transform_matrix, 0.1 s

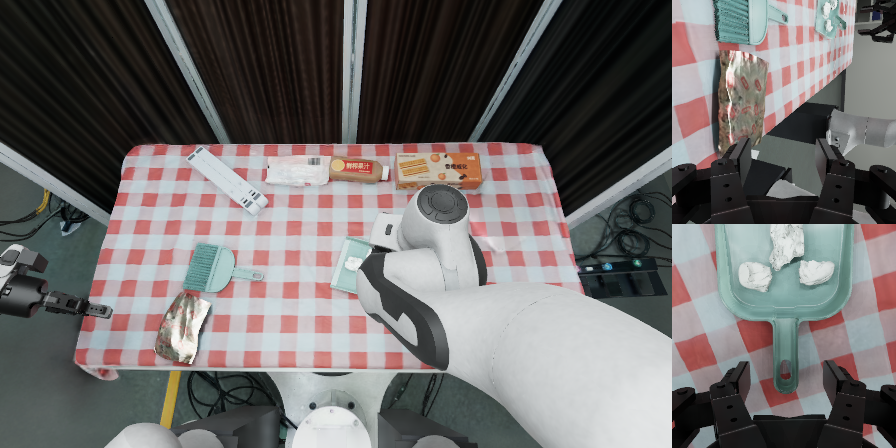R 404 -187 106, 0 -1 -100, 96 -28 0, 55. L 294 435 143, -13 -88 -47, -6 -46 88, 48. Camera 181 -47 886, 39 1 -92, 2 -100 -1
right matrix: 0.282 0.960 0.000 0.404 0.960 -0.282 -0.006 -0.187 -0.005 0.002 -1.000 0.106; gripper: 0.055
left matrix: 0.990 -0.063 -0.125 0.294 -0.140 -0.463 -0.875 0.435 -0.003 0.884 -0.468 0.143; gripper: 0.048

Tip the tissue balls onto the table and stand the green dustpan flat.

right matrix: 0.281 0.960 -0.004 0.401 0.960 -0.281 -0.006 -0.198 -0.007 -0.002 -1.000 0.074
left matrix: 0.990 -0.063 -0.125 0.294 -0.140 -0.463 -0.875 0.435 -0.003 0.884 -0.467 0.143
